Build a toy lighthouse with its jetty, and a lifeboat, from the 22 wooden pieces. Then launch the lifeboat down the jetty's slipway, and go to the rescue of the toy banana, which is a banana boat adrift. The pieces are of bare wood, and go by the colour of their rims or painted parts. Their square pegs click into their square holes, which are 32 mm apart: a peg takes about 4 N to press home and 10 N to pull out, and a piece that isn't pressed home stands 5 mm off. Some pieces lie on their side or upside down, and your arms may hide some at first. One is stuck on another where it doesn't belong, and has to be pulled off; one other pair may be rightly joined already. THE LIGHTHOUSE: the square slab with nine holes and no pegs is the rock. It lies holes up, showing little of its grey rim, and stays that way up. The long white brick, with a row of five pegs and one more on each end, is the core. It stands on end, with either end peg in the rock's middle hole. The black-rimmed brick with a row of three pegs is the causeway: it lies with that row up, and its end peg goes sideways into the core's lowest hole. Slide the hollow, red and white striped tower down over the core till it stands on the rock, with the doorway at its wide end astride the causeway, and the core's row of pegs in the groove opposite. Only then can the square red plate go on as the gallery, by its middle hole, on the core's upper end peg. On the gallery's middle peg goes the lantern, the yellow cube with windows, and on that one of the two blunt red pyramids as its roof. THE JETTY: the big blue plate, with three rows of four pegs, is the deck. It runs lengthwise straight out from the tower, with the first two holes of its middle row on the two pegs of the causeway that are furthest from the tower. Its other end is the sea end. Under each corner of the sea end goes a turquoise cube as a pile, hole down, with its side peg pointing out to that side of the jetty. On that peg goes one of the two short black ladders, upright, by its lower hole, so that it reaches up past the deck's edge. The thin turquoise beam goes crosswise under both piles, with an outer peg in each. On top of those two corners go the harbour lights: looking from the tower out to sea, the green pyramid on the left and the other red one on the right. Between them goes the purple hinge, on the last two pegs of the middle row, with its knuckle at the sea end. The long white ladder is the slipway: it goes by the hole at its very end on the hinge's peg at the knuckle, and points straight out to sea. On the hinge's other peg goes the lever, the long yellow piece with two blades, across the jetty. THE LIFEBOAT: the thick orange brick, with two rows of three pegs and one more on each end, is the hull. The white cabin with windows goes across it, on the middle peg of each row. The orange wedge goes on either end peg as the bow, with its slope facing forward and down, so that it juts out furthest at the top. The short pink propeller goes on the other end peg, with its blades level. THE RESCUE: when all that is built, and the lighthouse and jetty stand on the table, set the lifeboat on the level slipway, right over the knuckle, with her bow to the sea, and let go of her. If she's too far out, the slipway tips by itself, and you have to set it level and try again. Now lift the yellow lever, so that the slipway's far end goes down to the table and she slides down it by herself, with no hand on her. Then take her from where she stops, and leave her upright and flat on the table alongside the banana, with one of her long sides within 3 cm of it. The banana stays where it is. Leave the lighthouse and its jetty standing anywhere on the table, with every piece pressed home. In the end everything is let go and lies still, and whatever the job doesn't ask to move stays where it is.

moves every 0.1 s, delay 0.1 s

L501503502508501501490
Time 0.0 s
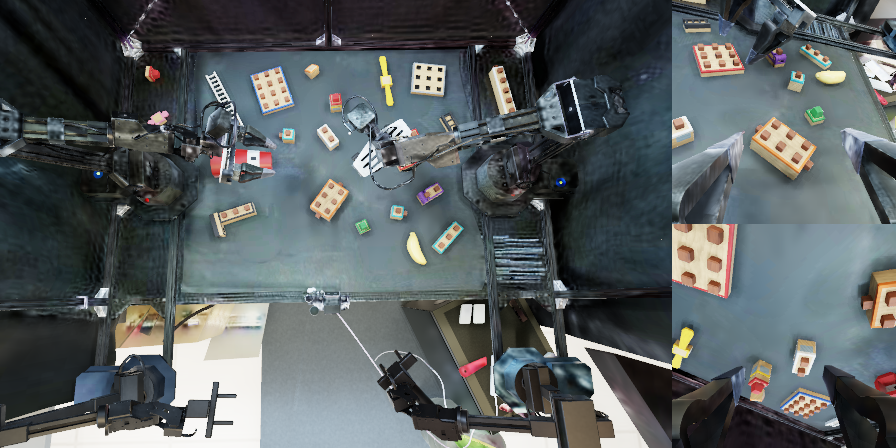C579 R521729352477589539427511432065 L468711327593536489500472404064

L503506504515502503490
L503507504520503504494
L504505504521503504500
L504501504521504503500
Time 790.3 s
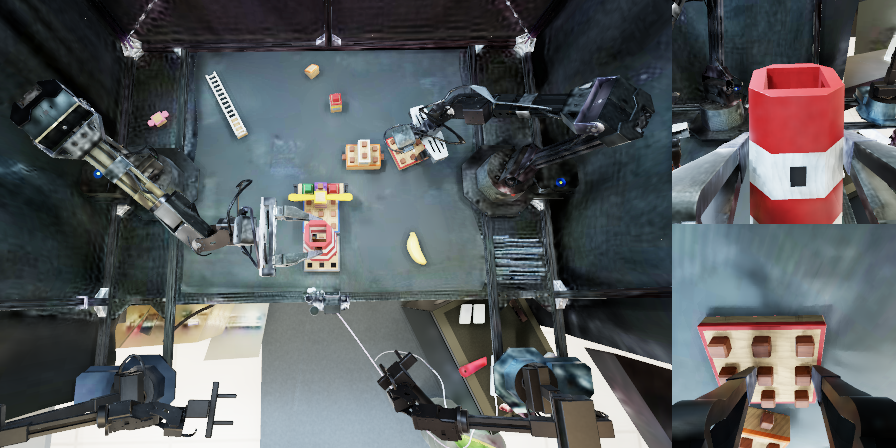C579 R551757359476597490540500408045 L497688281600506498499498400053

R502503496 L500505506
R501502496 L501507506
R502503496 L501509505
R502503496 L501510505
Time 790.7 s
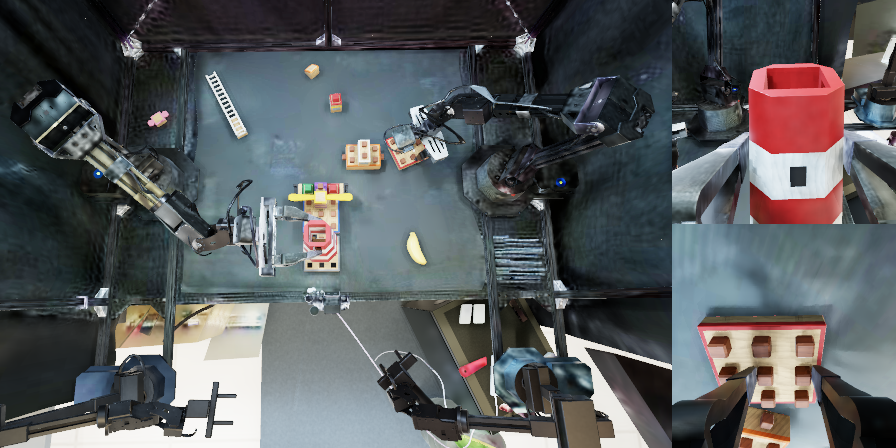C579 R551757359476597490540500408045 L496689280600505498498497400053

R502503496 L501509505
R502503497 L500507505
R502504497 L500504506
R501503497 L500504505
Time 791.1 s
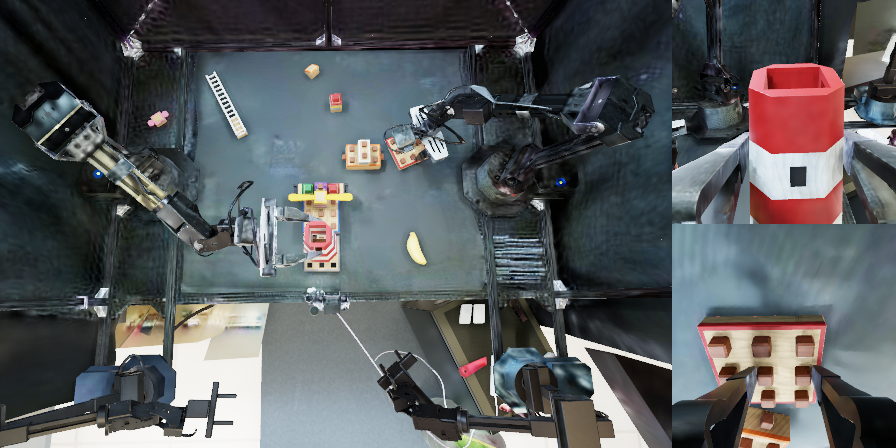C579 R551757359476597490540500408045 L496690281600505498498498400053

R501502497 L501503505
R502503497 L500502505
R502503497 L501503506
R502503497 L501503506
R502502497 L501502506
R502502496 L501503506
R501502497 L501503506
R502503497 L501503506
R501502497 L500504506
R502503496 L500502504
R501502497 L500501503
R501503497
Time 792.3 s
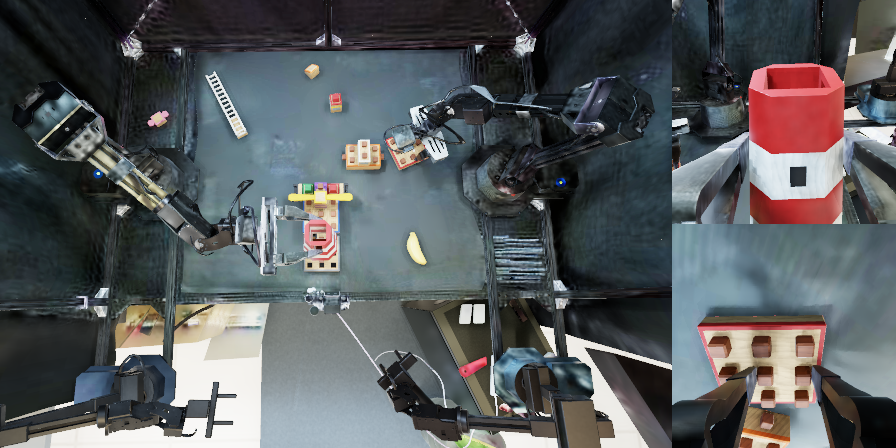C579 R551757359476597490540501408045 L497691282600506499499498400053

R501502498 L500500503
R502503497 L501501502
R502502497 L501500502
R501502497 L500500503
R501503497 L500499502
R501503497
R502503497
R501502497 L500500502
R502503497 L500500502
R502503497 L500501501501499500490
R501502497 L500502500502500500490
R502503496 L500503500
R501502497 L501505500
R502503497 L500504500
R501503497 L500504501
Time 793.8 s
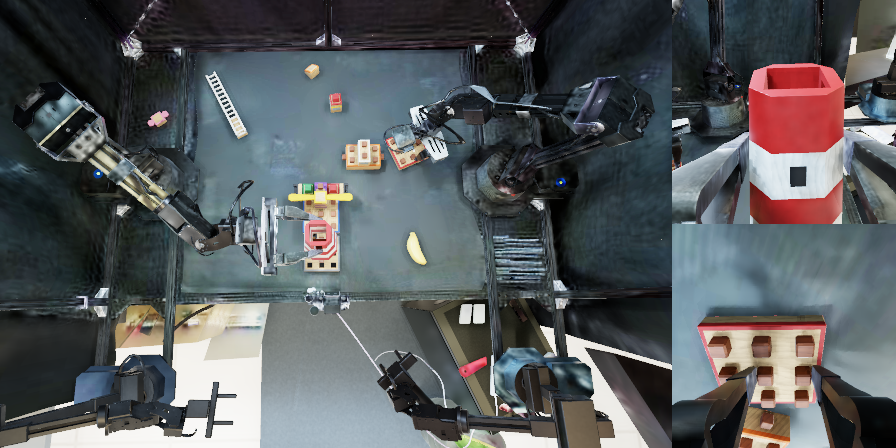C579 R551757359476597490540501408045 L497692282600506499499499400053

R501502497 L500503501
R502502497 L500503500
R501502497 L500501501
R502503497 L502502501499499501490
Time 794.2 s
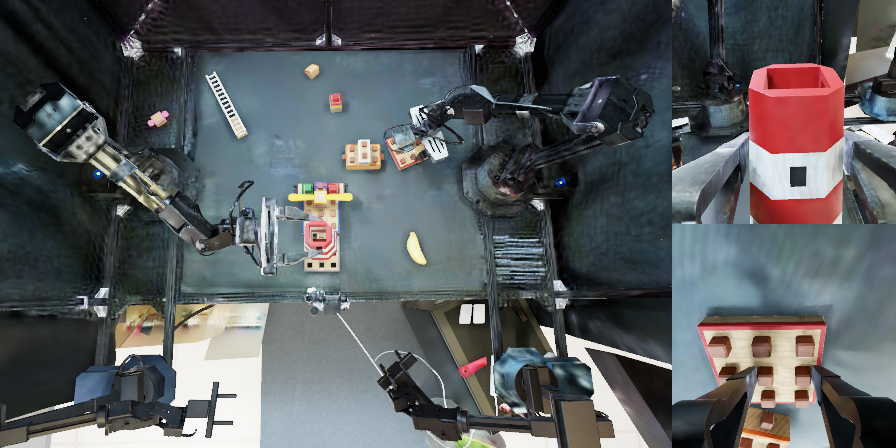C579 R551757359476597490540501408045 L497692282600506499499500400053

R501503497 L501503500
R502502497 L500507501500500501490
R502503497 L500507500
R501502497 L500507500
R502502497 L500509501
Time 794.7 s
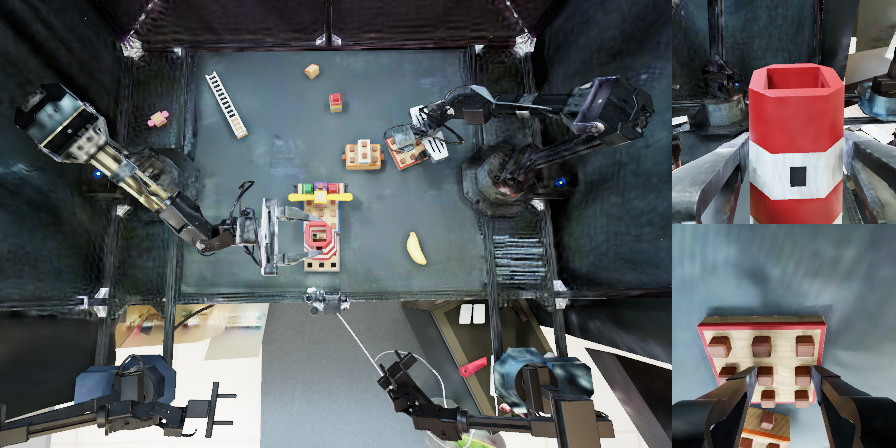C579 R551757359476597490540501408045 L497694281600506499499499400053

R501503497 L500508502
R501502497 L500505501
R502503497 L500504501
R502503497 L500503500
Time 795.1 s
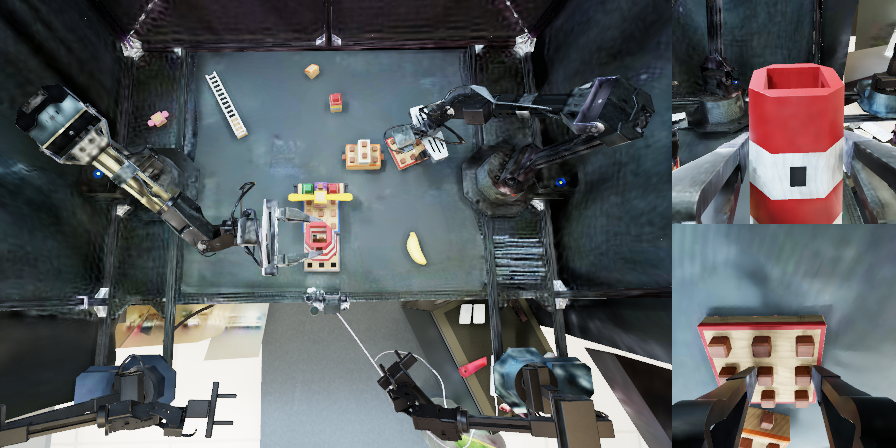C579 R551757359476597490540501408045 L497695281600506499499499400053

R501503497 L500502502
R502503497 L500502501
R502503496 L500502501
R502502497 L500502502
R502503497 L500501502
R501502498
R501502497 L500502502
R501503497 L500503502
R502503497 L500503502
R502503497 L500502502
R501503497
R502503497 L500502501
R502502497 L499506500
R501502497 L499511499
R502503497 L498514499
R501502497 L498514499
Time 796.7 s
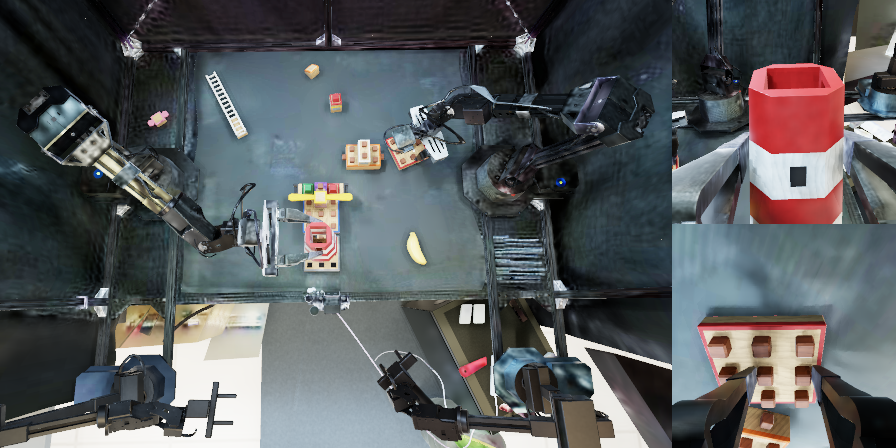C579 R551757359476597490540501408045 L496697281600506499499499400053

R501502496 L498515499
R502503496 L499516499
R502503497 L499515500
R501503497 L499513501
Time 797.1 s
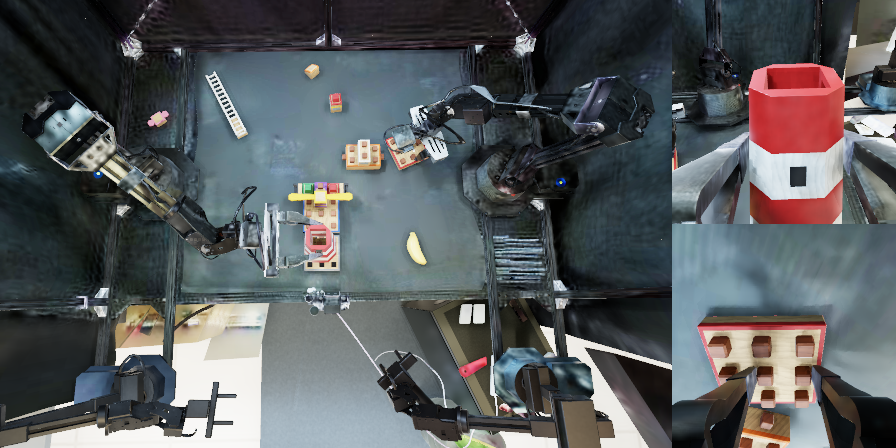C579 R551757359476597490540501408045 L496702281600506499499499400053

R502503497 L498512500
R501502497 L499512500
R501502497 L499513499
R501502497 L499515500500501500490
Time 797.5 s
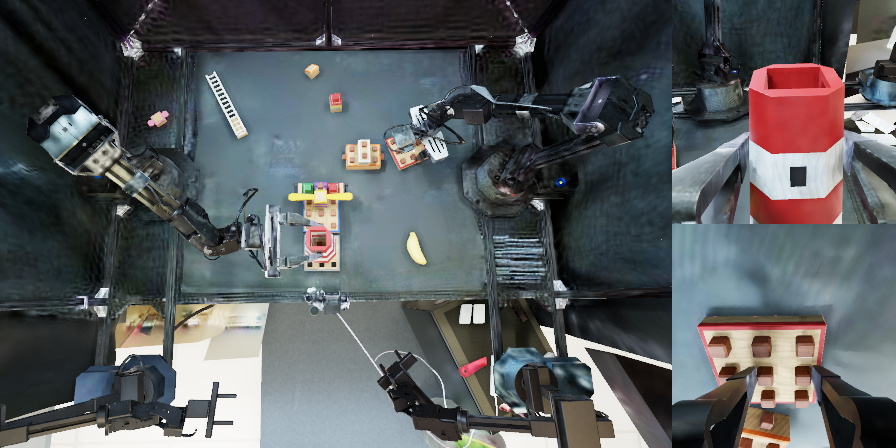C579 R551757359476597490540501408045 L496706281600506499499499400053

R501502498 L498513499
R501503497 L499508500
R502503497 L499508501
R501503497 L499508501
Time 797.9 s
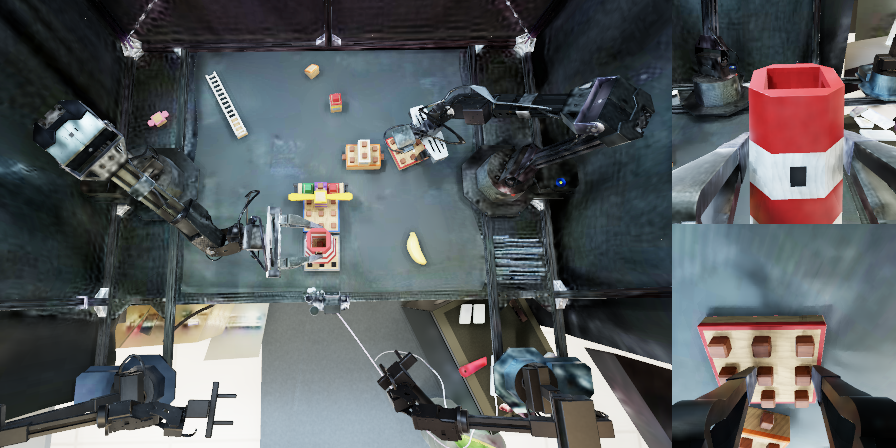C579 R551757359476597490540501408045 L496709281600506498498499400053

R501502497 L499509501
R502503497 L499510500
R502503497 L499510500
R502503497 L499507500
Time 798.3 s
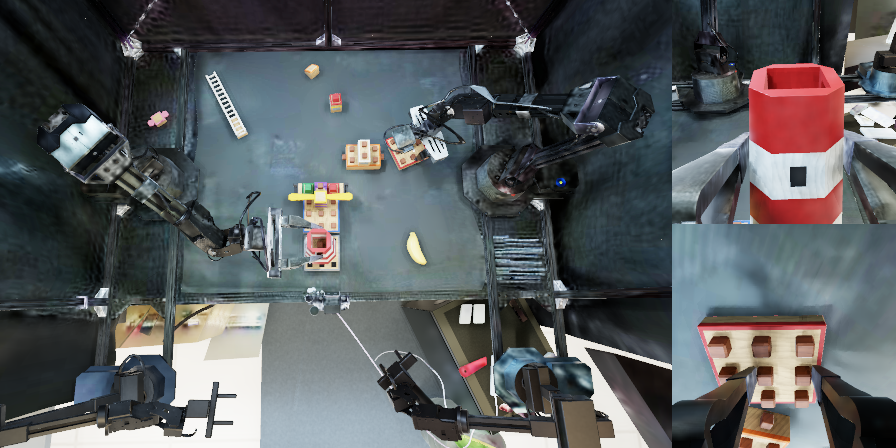C579 R551757359476597490540501408045 L496712281600506498498499400053

R501502497 L499502500
R502503497
R501502498
R501503496
R501502497 L499502500
R501502497 L499502500
R502502497
R502502497
R501503497
R502503497
R501502497
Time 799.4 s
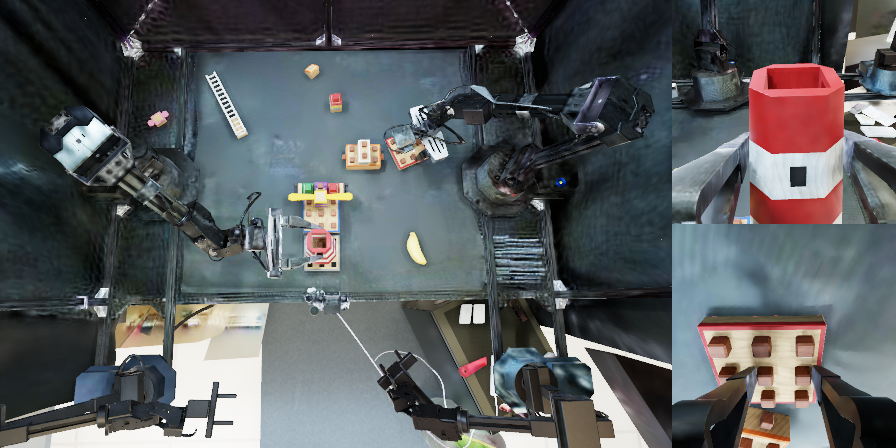C579 R551757359476597490540501408045 L496713281600506498498499400053

R502502497
R501502498
R501502498
R501503497
R502502497
R502503497
R502503497
R502503497
R501503497
R502503497
R501503497
R501503497
R501502497
R502503497
R501502498
R501502497
R501502497 L500506502
R501503497 L499512503
R502503497 L500515502
R502503497 L501516503
R501502497 L502509502
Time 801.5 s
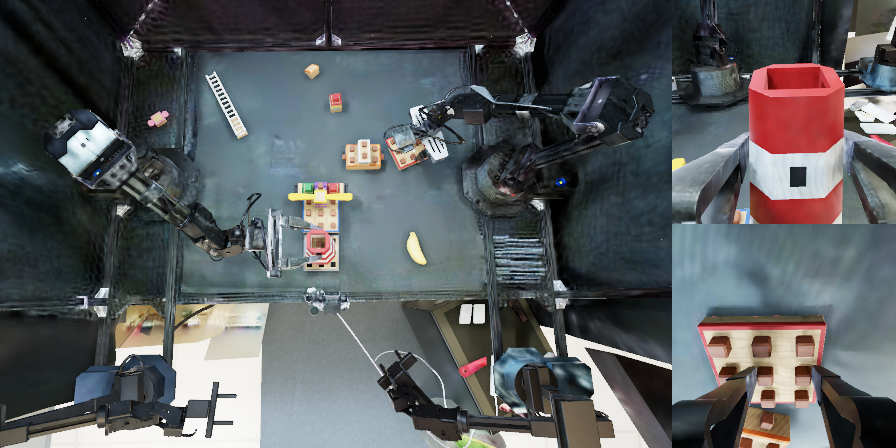C579 R551757359476597490540501408045 L495717281600507498498499400053

R502503497 L502509503501499500490
R501503497 L502509503
R501502498 L502509502
R502503497 L502507503
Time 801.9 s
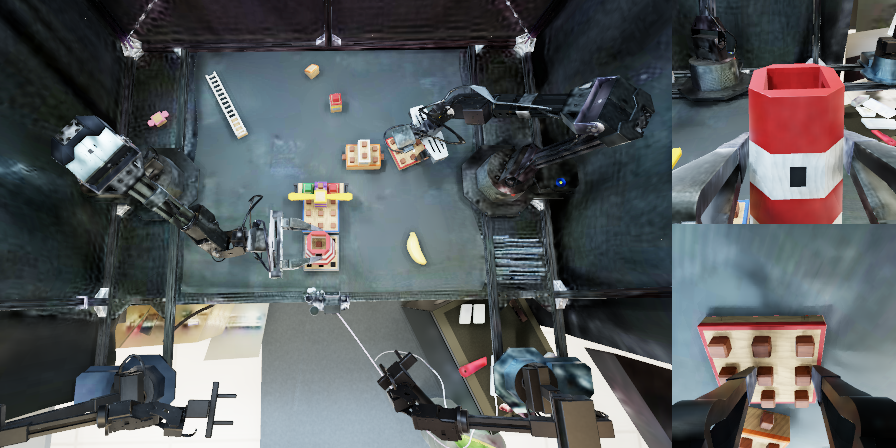C579 R551757359476597490540501408045 L496720281600507498498499400053

R501503497 L502506502
R501502498 L502506502
R501502497 L501507503
R501502498 L501504503
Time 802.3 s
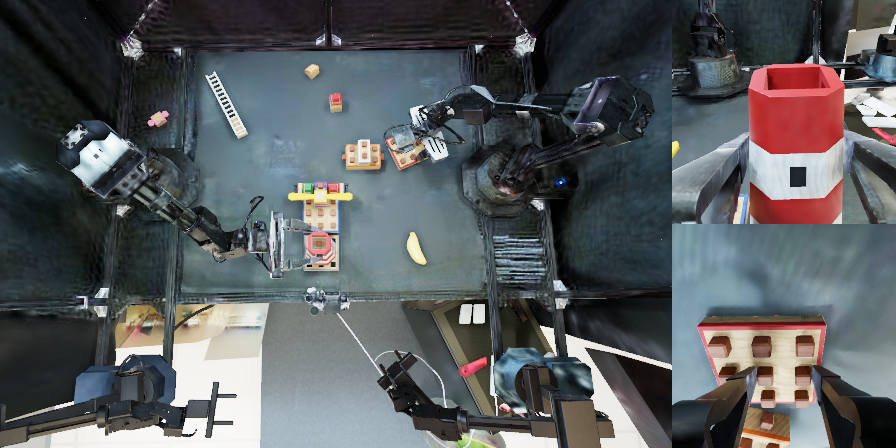C579 R551757359476597490540501408045 L496722281600506498498499400053

R501503497 L501505503
R501502497 L501506503
R500502498 L502504503
R501502497 L501505503
R502503497 L501506503
R501503497 L501505503
R501502497 L501504503
R502502498 L501504502
R502503497 L501506503
R502502497 L501505503
R501502498 L501504503
R501502498 L501504503
R501503497 L501505503
R501503497 L501504504
R501503497 L501506503
R501502497 L501503503
R502502497 L501504503
R502503497 L501504502
R502503497 L501506503
R501503497 L501505503
R501502497 L501505503
R502503497 L501504503
R502502497 L501504503
R501502497 L501505503
R501502497 L501506504
R502502497 L501504503
R501502497 L501505503
R501502497 L501504503
R501502497 L501505503
R501502497 L501504503
R501503497 L501504503
R501502497 L501505503
R501503497 L501504503
R501502497 L501504503
R501502497 L501505503
R502502497 L501504503500499501490
R502502497 L502503504499498500490
R501502497 L501507504
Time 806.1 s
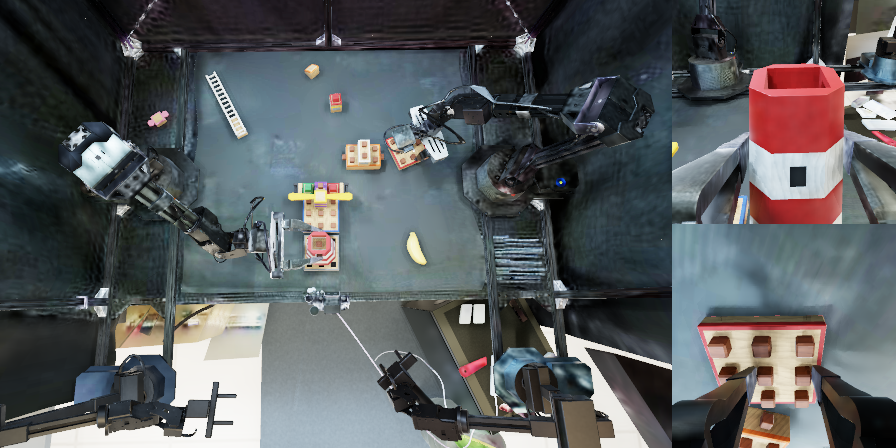C579 R551757359476597490540501408045 L496722281600505498499498400053

R501502497 L500509502500499501490
R501502498 L501510503501500502504
R501503497 L500510502501502502500
R501502497 L500511501502500502490
